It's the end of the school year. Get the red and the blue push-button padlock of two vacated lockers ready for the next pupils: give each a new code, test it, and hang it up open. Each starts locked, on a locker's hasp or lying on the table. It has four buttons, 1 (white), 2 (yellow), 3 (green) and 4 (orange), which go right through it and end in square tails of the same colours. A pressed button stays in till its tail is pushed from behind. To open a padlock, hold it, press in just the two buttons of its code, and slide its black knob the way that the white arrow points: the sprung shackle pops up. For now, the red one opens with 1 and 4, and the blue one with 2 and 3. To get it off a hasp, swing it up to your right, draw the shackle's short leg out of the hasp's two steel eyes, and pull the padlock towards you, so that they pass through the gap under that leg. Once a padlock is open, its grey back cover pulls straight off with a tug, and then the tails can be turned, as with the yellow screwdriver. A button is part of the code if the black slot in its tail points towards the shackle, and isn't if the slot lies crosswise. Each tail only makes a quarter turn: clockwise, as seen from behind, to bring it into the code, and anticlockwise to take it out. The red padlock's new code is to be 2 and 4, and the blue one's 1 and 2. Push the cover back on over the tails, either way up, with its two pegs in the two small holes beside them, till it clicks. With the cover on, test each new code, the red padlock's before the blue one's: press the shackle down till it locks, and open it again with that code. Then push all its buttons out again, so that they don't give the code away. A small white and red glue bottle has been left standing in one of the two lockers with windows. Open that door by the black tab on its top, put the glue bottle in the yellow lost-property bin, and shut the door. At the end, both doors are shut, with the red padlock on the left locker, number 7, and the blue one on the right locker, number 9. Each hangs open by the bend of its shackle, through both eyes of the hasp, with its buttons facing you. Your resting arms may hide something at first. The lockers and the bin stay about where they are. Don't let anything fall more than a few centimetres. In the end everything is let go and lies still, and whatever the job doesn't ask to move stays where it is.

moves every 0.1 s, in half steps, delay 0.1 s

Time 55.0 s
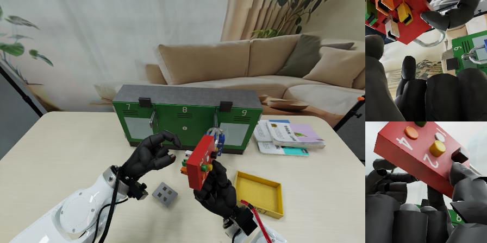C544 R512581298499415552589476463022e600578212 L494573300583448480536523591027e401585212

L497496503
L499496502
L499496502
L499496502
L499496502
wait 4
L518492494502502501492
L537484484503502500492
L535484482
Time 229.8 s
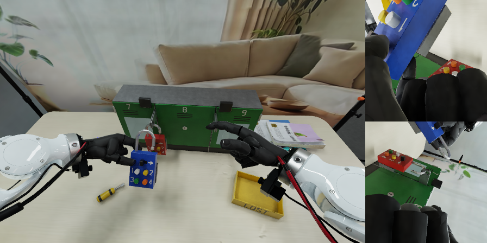C544 R517576304401490493510455411093e619547218 L464595309593525472507562578021e383565220

R491488542523472475500e479530545
R497492547521474471500e476526551
R503494549518476468500e474522556
R511494556517478467500e472516560
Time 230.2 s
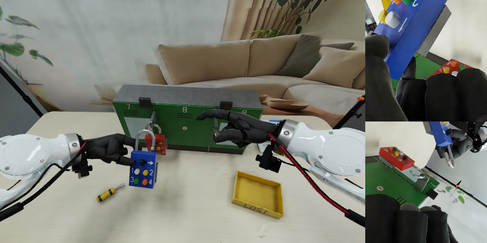C544 R515576312405513472522465409093e614552227 L464595309593525472507562578021e383565220

R518494559514480465500e469510563
R526492560511484462500e467504566
R530488561507488460500e464496566
R534484559505490460500e462490568
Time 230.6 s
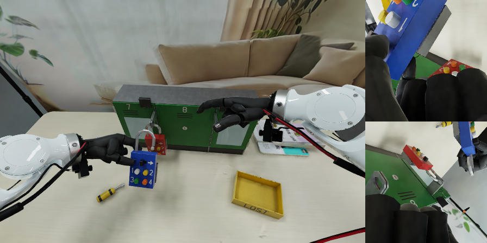C544 R520576322418541461526466410093e608554239 L464595309593525472507562578021e383565220

R537478556501492462500e461484566
R540472552499496463500e461478563
R540466546498498465500e462474559
R541462539494500466500e461470553
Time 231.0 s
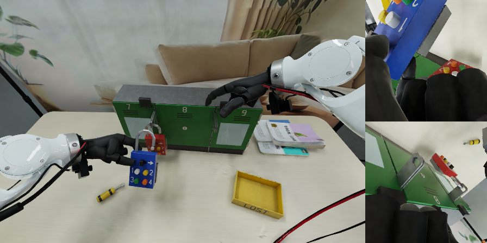C544 R529573332436563457520459411093e600551252 L464595309593525472507562578021e383565220

R537458531493502468500e462466549
R535456524492504472500e466466542
R530456517492506475500e468466536
R527460512494506479500e473470530
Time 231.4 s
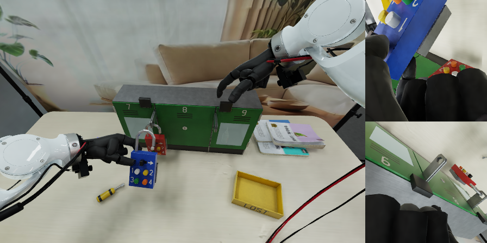C544 R537566337452574453507450414093e593544261 L464595309593525472507562578021e383565220

R521464507493504484500e475472524
R517470504493504486500e479476519
R510478503496502489500e483482514
R504488501497502495500e491490508
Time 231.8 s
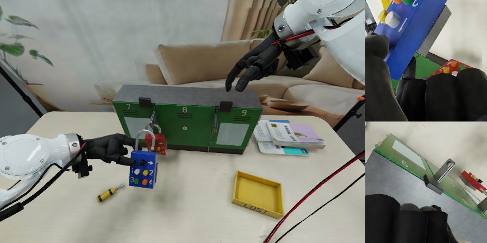C544 R542559339460577451498446416093e589539266 L464595309593525472507562578021e383565220

R500496500e496496502
hold
hold
hold
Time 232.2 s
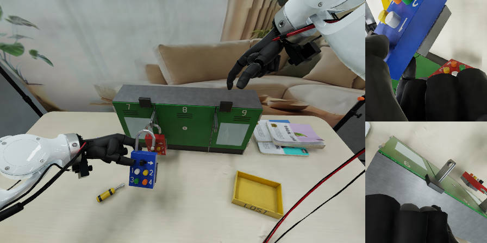C544 R542558339460577451497445416093e588538266 L464595309593525472507562578021e383565220

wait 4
R500518500
R499536502
R500546500
R501546498e521500487
R501546498e524494486
